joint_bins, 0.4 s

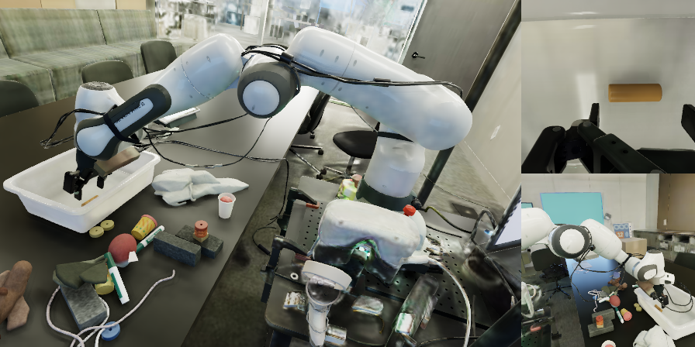R joints 11 75 -7 -56 12 143 5, 802 95 52, 21 6 -98, 9 99 8, 75. Camera 181 675 644, 16 -84 -52, -95 -28 16

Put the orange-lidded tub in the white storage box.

133 86 127 94 121 99 129 228
